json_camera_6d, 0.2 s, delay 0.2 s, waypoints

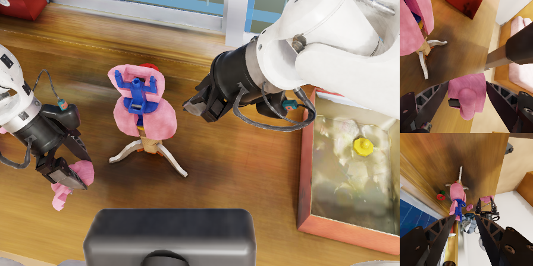R -9 -64 593, -58 17 80, -47 73 -49, 44. L -233 78 739, 47 68 56, 10 59 -80, 69. Camera 854, -1 -49 -87
{"right": {"position": [-0.009, -0.064, 0.593], "rotation": [0.670, 0.659, 0.342, -0.468, 0.732, -0.495], "gripper": 0.044}, "left": {"position": [-0.233, 0.078, 0.739], "rotation": [0.876, -0.435, -0.208, 0.103, 0.590, -0.801], "gripper": 0.069}}

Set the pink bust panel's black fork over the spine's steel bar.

{"right": {"position": [0.002, -0.054, 0.595], "rotation": [0.704, 0.570, 0.423, -0.338, 0.793, -0.507], "gripper": 0.045}, "left": {"position": [-0.213, 0.067, 0.732], "rotation": [0.810, -0.566, -0.154, 0.196, 0.509, -0.838], "gripper": 0.028}}
